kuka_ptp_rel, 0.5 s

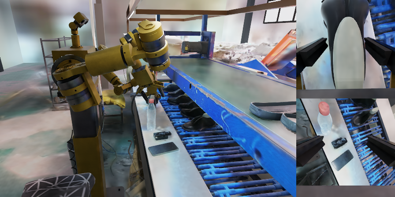R joints 17 62 16 -114 84 93 31, 383 -148 274, 44 32 -84, 87 -38 32, 91. L joints 38 106 -78 -69 32 130 -95, 454 409 29, 7 42 -91, 98 -19 -1, 82. Camera 204 -1148 644, 13 93 -34, 99 -14 0

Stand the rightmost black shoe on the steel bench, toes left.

R: GRIP(90.8)
L: PTP_REL {A1 0.24, A2 0.34, A3 0.21, A4 -0.07, A5 0.61, A6 0.07, A7 -0.60}
L: GRIP(91.0)
